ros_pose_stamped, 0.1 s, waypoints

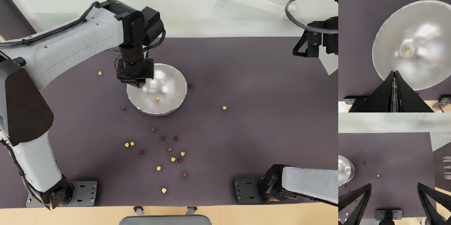R 279 -357 311, 47 0 -88, 0 -100 0, 98. L 317 83 128, 5 1 -100, 0 -100 -1, 7. Camera -33 -2 617, 45 -2 -89, -2 -100 1
right_pose: {position: {x: 0.2788, y: -0.3567, z: 0.3105}, orientation: {x: -0.970, y: 0.001, z: -0.242, w: 0.001}}
right_gripper: {position: 0.0982}
left_pose: {position: {x: 0.3169, y: 0.0828, z: 0.1276}, orientation: {x: -1.000, y: 0.001, z: -0.026, w: 0.003}}
left_gripper: {position: 0.0067}

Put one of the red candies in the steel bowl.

right_pose: {position: {x: 0.2790, y: -0.3567, z: 0.3108}, orientation: {x: -0.970, y: 0.001, z: -0.243, w: 0.001}}
left_pose: {position: {x: 0.3259, y: 0.0464, z: 0.0837}, orientation: {x: -0.999, y: -0.011, z: -0.042, w: 0.007}}
left_gripper: {position: 0.0066}
